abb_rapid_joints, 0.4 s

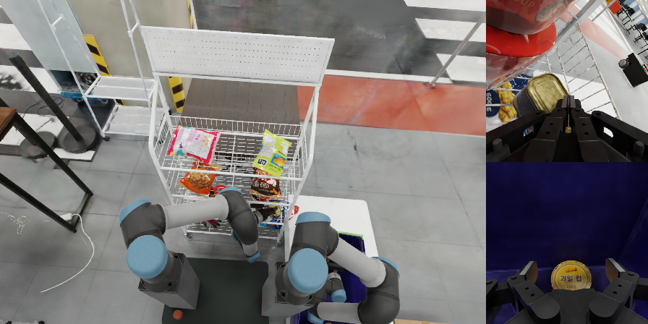R joints -283 34 79 169 -34 -105, 270 -580 312, 84 -7 -54, -8 -100 0, 85. L joints -238 29 55 -238 -82 -54, 503 -230 455, 60 -68 -43, -26 -67 69, 1. Camera -196 -40 1943, 57 2 -82, 8 -100 3
T_ROB_R: MoveAbsJ [-282.8,34.2,79.3,169.1,-33.8,-105.0], vmax, fine, tool0;
T_ROB_R: g_MoveTo 84.6;
T_ROB_L: MoveAbsJ [-237.8,28.9,55.3,-238.4,-81.7,-54.0], vmax, fine, tool0;
T_ROB_L: g_MoveTo 1.4;

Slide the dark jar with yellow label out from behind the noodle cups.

T_ROB_L: MoveAbsJ [-233.7,28.9,56.7,-239.5,-94.4,-47.9], vmax, fine, tool0;
T_ROB_L: g_MoveTo 0.0;
